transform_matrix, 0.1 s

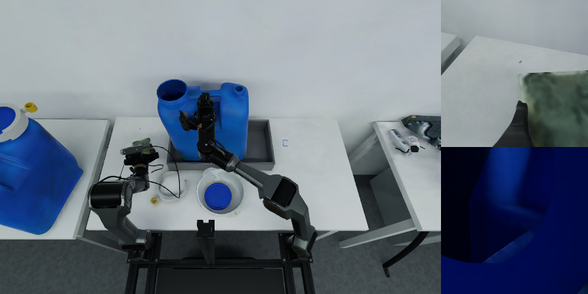R 449 61 373, 100 4 -1, 1 9 100, 16. L 389 352 97, 91 21 -36, 24 -97 4, 73. Camera -129 21 996, 51 -2 -86, 0 -100 2
right matrix: -0.043 0.009 0.999 0.449 0.995 0.092 0.042 0.061 -0.091 0.996 -0.013 0.373; gripper: 0.016
left matrix: 0.341 0.238 0.909 0.389 0.126 -0.970 0.207 0.352 0.932 0.044 -0.361 0.097; gripper: 0.073

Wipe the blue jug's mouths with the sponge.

right matrix: -0.026 0.019 0.999 0.452 0.982 0.187 0.022 0.058 -0.187 0.982 -0.023 0.367; gripper: 0.011
left matrix: 0.335 0.220 0.916 0.374 0.145 -0.973 0.181 0.356 0.931 0.072 -0.358 0.170; gripper: 0.062
